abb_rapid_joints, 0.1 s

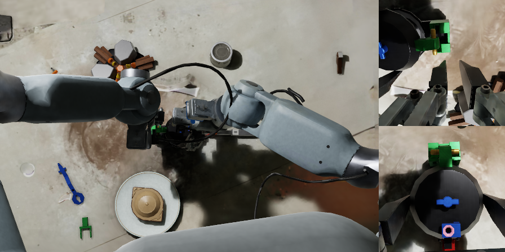R joints -43 63 -30 79 -4 -29 -40, 347 14 51, 6 48 -88, 99 -13 -1, 82. L joints -13 -69 104 -88 35 -9 40, 373 89 85, 7 -2 -100, 17 99 -1, 16. Camera 117 19 1204, 20 -3 -98, -14 -99 0
T_ROB_R: MoveAbsJ [-43.0,63.1,-30.0,79.5,-3.5,-28.9,-39.6], vmax, fine, tool0;
T_ROB_R: g_MoveTo 81.9;
T_ROB_L: MoveAbsJ [-13.3,-69.3,104.1,-87.7,35.2,-8.7,40.0], vmax, fine, tool0;
T_ROB_L: g_MoveTo 15.7;

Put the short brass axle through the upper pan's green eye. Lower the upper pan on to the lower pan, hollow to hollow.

T_ROB_R: MoveAbsJ [-43.0,63.2,-29.9,79.6,-3.5,-28.9,-39.6], vmax, fine, tool0;
T_ROB_R: g_MoveTo 40.6;
T_ROB_L: g_MoveTo 16.0;
